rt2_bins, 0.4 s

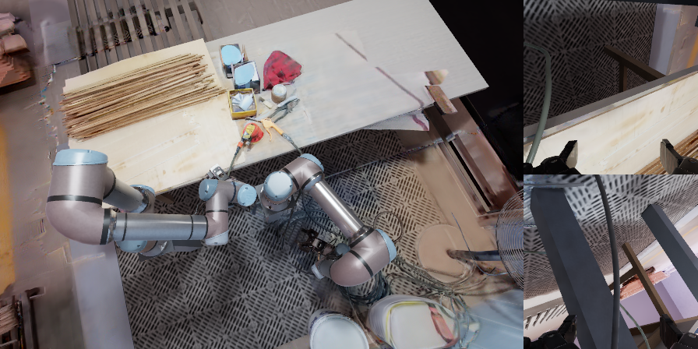R -205 -387 -328, 72 63 -28, -49 75 44, 88. L 150 -51 120, 57 39 -72, 3 87 49, 87. Camera -219 -160 1247, 27 -9 -96, -34 -94 0

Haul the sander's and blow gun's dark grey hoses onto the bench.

0 128 128 128 128 128 128 0 75 128 108 120 87 99 1
